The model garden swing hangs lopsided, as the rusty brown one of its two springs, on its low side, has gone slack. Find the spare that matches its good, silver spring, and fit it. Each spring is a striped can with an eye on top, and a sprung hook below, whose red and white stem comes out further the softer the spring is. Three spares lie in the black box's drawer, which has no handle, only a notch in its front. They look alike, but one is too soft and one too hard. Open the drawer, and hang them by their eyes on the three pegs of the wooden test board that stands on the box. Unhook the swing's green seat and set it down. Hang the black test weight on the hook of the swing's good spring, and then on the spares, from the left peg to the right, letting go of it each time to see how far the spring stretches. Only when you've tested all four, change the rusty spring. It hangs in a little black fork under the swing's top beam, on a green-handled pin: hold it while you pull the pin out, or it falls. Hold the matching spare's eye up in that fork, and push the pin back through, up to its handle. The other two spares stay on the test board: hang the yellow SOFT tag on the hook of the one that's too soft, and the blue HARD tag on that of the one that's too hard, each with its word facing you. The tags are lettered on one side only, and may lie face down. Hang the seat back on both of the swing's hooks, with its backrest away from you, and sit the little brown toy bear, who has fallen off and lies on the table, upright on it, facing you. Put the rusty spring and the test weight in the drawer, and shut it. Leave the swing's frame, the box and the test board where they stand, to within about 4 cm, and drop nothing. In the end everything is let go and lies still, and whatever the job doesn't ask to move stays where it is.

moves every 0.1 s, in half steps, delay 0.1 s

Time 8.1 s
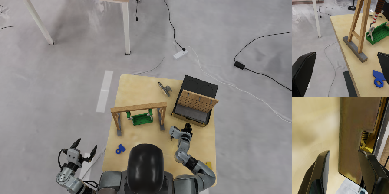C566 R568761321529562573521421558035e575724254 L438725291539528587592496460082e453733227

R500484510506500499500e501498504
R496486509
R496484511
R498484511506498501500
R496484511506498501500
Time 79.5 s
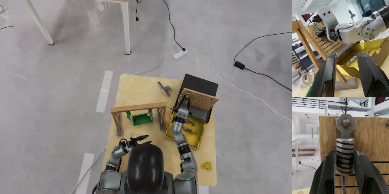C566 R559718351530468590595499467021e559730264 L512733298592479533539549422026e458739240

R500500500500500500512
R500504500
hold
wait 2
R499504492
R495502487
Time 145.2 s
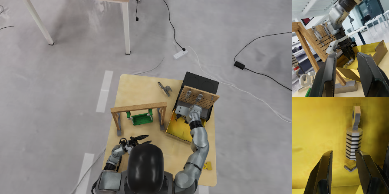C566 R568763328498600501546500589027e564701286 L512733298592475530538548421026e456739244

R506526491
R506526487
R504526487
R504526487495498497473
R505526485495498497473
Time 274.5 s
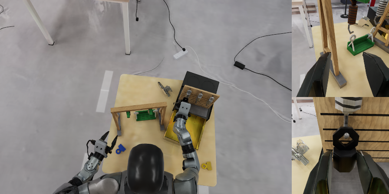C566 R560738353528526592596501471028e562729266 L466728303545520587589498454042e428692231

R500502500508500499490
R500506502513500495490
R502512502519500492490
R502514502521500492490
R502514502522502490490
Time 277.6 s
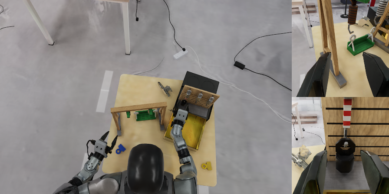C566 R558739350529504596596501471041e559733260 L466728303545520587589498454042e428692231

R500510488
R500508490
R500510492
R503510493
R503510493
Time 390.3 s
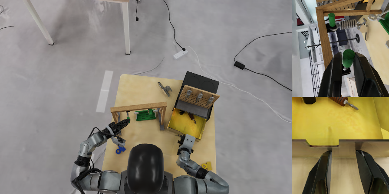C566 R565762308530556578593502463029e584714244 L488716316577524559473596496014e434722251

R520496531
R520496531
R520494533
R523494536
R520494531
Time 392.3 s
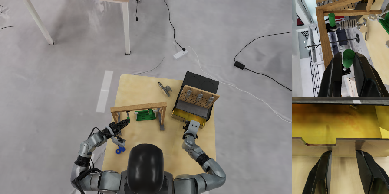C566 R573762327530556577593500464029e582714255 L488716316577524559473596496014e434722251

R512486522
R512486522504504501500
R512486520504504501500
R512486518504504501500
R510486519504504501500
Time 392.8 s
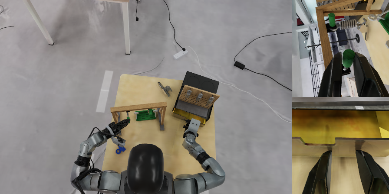C566 R574762329530556577593500464029e582714256 L488716316577524559473596496014e434722251

R510486519504504501500
R510486521504504501500
R510486521
R512486520504504501500
R512486520
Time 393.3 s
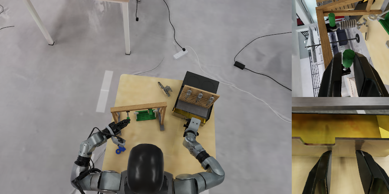C566 R575762330530556577593500464029e582714257 L488716316577524559473596496014e434722251

R510486519504504501500
R509486517504504501500
R510486519504504501500
R509486517504504501500
R509486515505504503500
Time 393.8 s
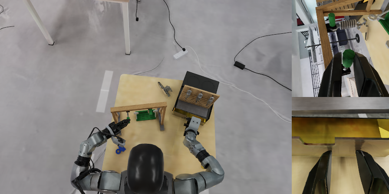C566 R576763332530556577593500464029e581714258 L488716316577524559473596496014e434722251

R507486513505504503500
R508486513504504501500
R508486513
R508486513
R506486511
R507486513
R506486511
R506486511
R508486511
R508486511
R506486511
R508486513
R509486515
R509486517
R512486518
R509486517
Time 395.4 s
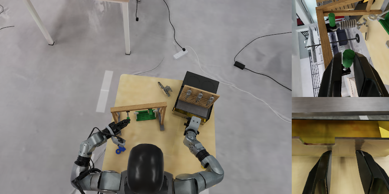C566 R576763332530556577593500464029e581715258 L488716316577524559473596496014e434722251

R510486519505504503500
R510486519
R510486519
R509484517
R509484517
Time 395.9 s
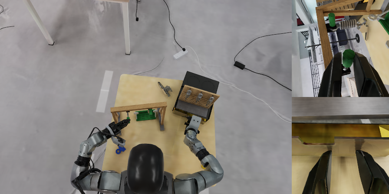C566 R576763333530556577593500464029e581715259 L488716316577524559473596496014e434722251

R507484515
R507484515
R507484513
R507484513
R507484513
R507484513
R507484513
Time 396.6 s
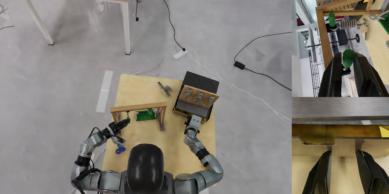C566 R576763334530556577593500464029e581715259 L488716316577524559473596496014e434722251

R508488511
R505492507
R503496504
R502496502
R500496502
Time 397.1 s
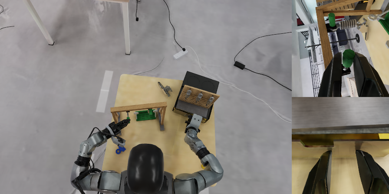C566 R577761335531555578593502462029e581714260 L488716316577524559473596496014e434722251

R500498502
R500498502
R500496502
R500496502
hold
R500496502
R500496502
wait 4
R502500502
hold
hold
R502502502
R502502500
R499502496
R496500491
R495498483
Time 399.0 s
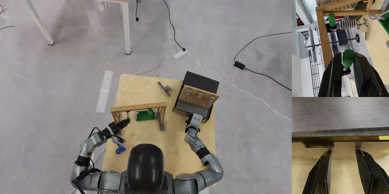C566 R577761335531555578593502462029e581714259 L488716316577524559473596496014e434722251

R495500485
R493492485
R492486481
R492488481
R491486483
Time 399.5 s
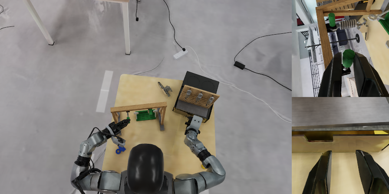C566 R576759332531555578593501462029e582713257 L488716316577524559473596496014e434722251

R490482481
R490476479
R491482483
R494492491
R497502494
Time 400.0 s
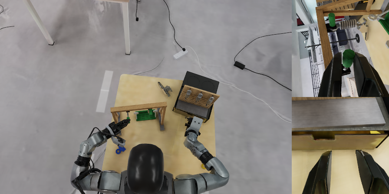C566 R575754329531554578593502462029e584710255 L488716316577524559473596496014e434722251

R499504496
R499506496
R499506496
R499506496
R499506496
R499506496
R499504496
R499504496
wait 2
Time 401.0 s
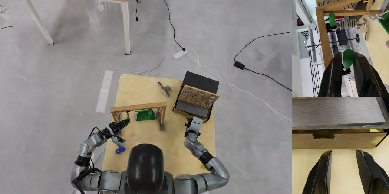C566 R575754329531555578592502462029e584710255 L488716316577524559473596496014e434722251

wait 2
R498496502504496499500
R499492506508496499500
R500480512520490498500
R501468518530486496500
R503474514524490496500
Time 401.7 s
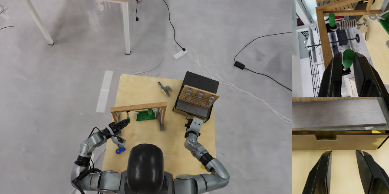C566 R574753329528550582594505465029e585710254 L488716316577524559473596496014e434722251

R505468517524490496500
R505466517526488495500
R505466515528488495500
R505464517529486492500
R501462518529484494500
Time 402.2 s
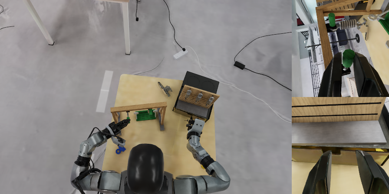C566 R575747332521534592596509475029e585711251 L488716316577524559473596496014e434722251

R501464516528486495500
R501464514528486495500
R501464514529486494500
R503462514529486492500
R502462512527486493500
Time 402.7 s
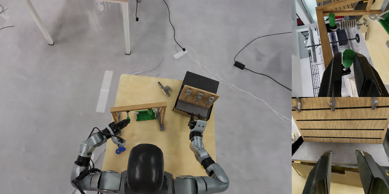C566 R574740335511514598599510487029e584713250 L488716316577524559473596496014e434722251

R502462512527486493500
R500464512525486493500
R501474508519490494500
R501472508519490492500
R500468508521490492500
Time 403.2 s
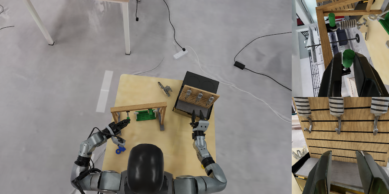C566 R574733337502496600600508498029e583715250 L488716316577524559473596496014e434722251

R500464512523490492500
R500470508519492494500
R501472508519490494500
R500468508521490492500
R502466510521490492500
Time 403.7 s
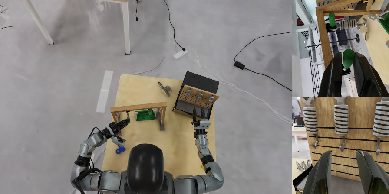C566 R574727339494481598600504507029e581717252 L488716316577524559473596496014e434722251

R501472506517492493500
R501478506515494495500
R503486504510496498500
R502494502
R502498500
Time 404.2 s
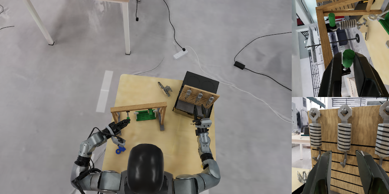C566 R574722340488471595599499513029e579719255 L488716316577524559473596496014e434722251

R502498502
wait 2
R501498508
R500498512
R501498518500502502500
R502500520
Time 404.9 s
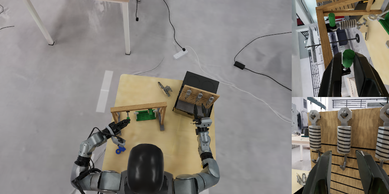C566 R574721342488469594599499513029e578719256 L488716316577524559473596496014e434722251

R502500520
R501500518
R501500518
R499500516
R501500514
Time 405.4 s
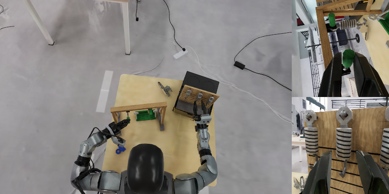C566 R574720346488469594599499512029e577720260 L488716316577524559473596496014e434722251

R500500512
R500500510
R500498510
R500498510
R498498509
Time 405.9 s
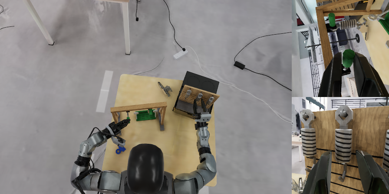C566 R574720348488469595599499512029e576720262 L488716316577524559473596496014e434722251

R498498509
R499498506
R499500504
R498500502500500502471
R498500502500500502471
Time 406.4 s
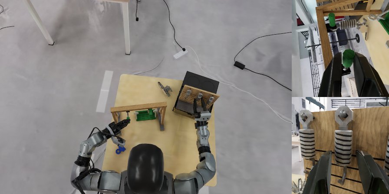C566 R573720349489470595599499512025e575720263 L488716316577524559473596496014e434722251

R498500502500500502479
R500500502500500500479
R500500502500500500479
hold
R498498500
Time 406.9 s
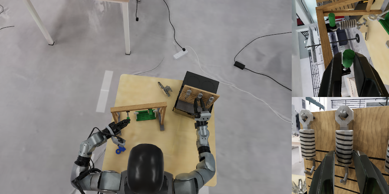C566 R573720349489469594599500512021e575720263 L488716316577524559473596496014e434722251

R497498496
R495498495
R497498493
R495500493
R497500494
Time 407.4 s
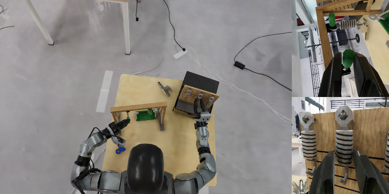C566 R573720348489469594599501511021e576720262 L488716316577524559473596496014e434722251

R497500494
R497500493
R497500494
R497500496
R497500496
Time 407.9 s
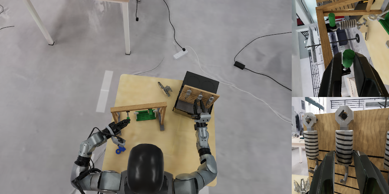C566 R573720347490469594599501511021e576720261 L488716316577524559473596496014e434722251

R497500496
hold
hold
hold
hold
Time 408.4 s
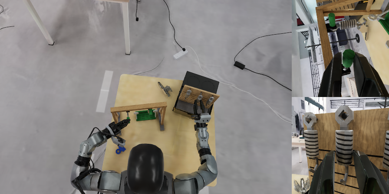C566 R573720346490469595599501511021e577719260 L488716316577524559473596496014e434722251

hold
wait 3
R497500496
R497500493
R491496485
R486492478
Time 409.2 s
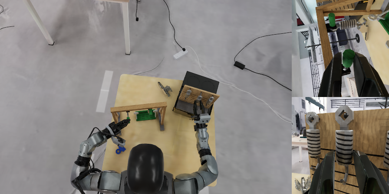C566 R572720345489470595599500511021e578719259 L488716316577524559473596496014e434722251

R479488475
R475486476500496502490
R474484479
R474486480500496500490
R474488480500496500490
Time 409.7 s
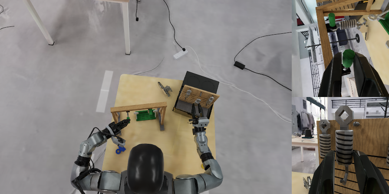C566 R568717340488469594599500513021e581717254 L488716316577524559473596496014e434722251

R476488480500496500490
R476488480
R481492487
R481492487500496500490
R479492486
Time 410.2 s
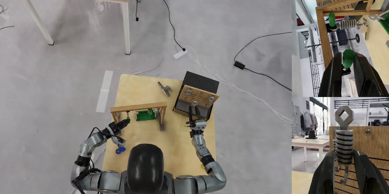C566 R564715336486469594599500515021e583714251 L488716316577524559473596496014e434722251

R476490480498496500490
R474490480
R474488480500496500490
R472490481
R474490480500496500490
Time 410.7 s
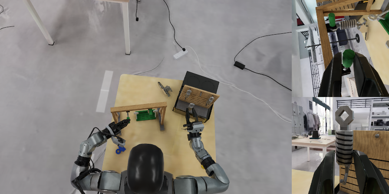C566 R558712332483469594598500518021e584712249 L488716316577524559473596496014e434722251

R479492484
R479494486500496500490
R475496486
R470496483500496500490
R470496483498494500490
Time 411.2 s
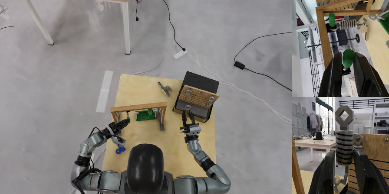C566 R553710328481469593598500520021e585711248 L488716316577524559473596496014e434722251

R470496483
R470496483498496500490
R470496481500496500490
R477498486
R475500488500496498490
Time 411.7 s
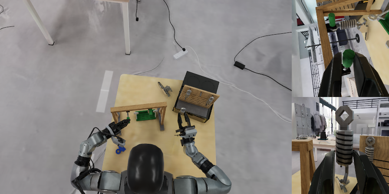C566 R547709325478469592597501524021e585711247 L488716316577524559473596496014e434722251

R471504489
R467506488498494500490
R465504488
R465504488500494500490
R465504486
